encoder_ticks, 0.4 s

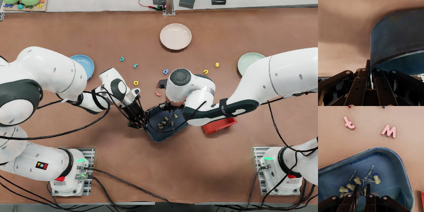R joints 34 22 31 -121 -16 142 66, 252 8 101, 0 5 -100, 15 -99 -5, 16. L joints -14 17 -30 -145 -60 133 -17, 164 139 59, -60 -45 -66, 49 -86 14, 5. Camera -50 57 1034, 33 1 -94, -1 -100 -2
2435,2301,2397,670,1862,3659,2801,16,1885,2242,1712,393,1361,3556,1849,5

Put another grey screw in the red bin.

2465,2370,2381,742,1840,3651,2817,17,1885,2243,1712,393,1361,3556,1849,0
